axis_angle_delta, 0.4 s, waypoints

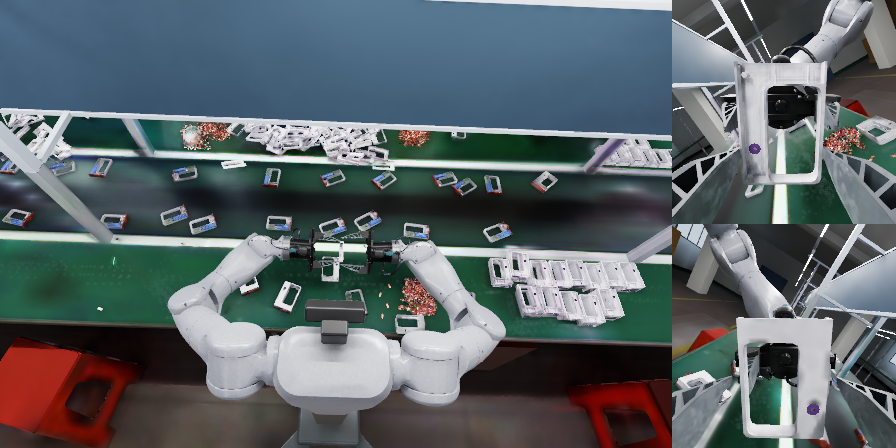R 395 -26 210, 0 100 0, 87 0 49, 82. L 407 -7 188, 0 -100 0, -87 0 -50, 63. Camera -147 10 1258, 52 -1 -85, 3 -100 3

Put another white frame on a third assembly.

right position: 0.0 0.1 0.0; rotation: 0.76 -0.05 0.65 0.1; gripper: 5.2
left position: 0.0 0.0 0.0; rotation: -0.74 0.67 0.09 0.1; gripper: 5.2
